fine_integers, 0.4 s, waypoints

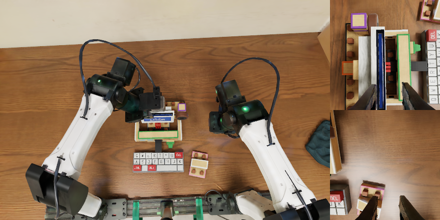R 259 -192 177, 17 4 -98, -7 -100 -6, 21. L 305 43 214, 0 -51 -86, -100 1 -1, 26. Camera 48 -5 911, 35 0 -94, -4 -100 -1
25879,-19231,17689,-30795,1169,-2594,2115,30502,4342,21360,19029,-19346,5372,2633

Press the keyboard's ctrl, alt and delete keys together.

24317,-15841,18675,-30303,176,-2051,0,29824,4507,24255,22359,-16543,5649,2712
